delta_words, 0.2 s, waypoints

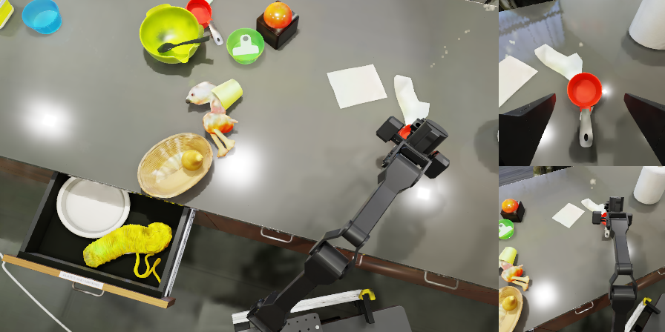R 455 897 331, 52 66 54, 72 0 -69, 85. Camera 1011, 0 96 27, 100 0 0

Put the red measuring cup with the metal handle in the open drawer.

R right 12 down 23 away 16 tipaway 1 ccw 1 tipright 1 open 1
